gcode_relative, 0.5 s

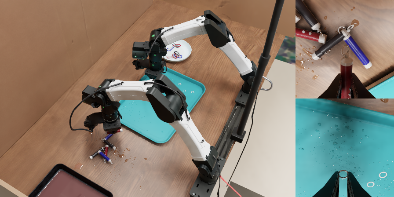R 405 -76 47, 0 1 -100, 11 -99 -1, 12. L 413 266 59, -2 -1 -100, 64 -76 -1, 12. Camera -74 849 1120, 32 -57 -76, -87 -49 0

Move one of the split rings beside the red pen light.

T1 G91 G1 X-19.0 Y42.2 Z-25.0 A-0.9 B1.8 C-0.2 S6.0
T2 G91 G1 X-1.5 Y0.1 Z-1.5 A1.1 B0.6 C-16.3 S4.9
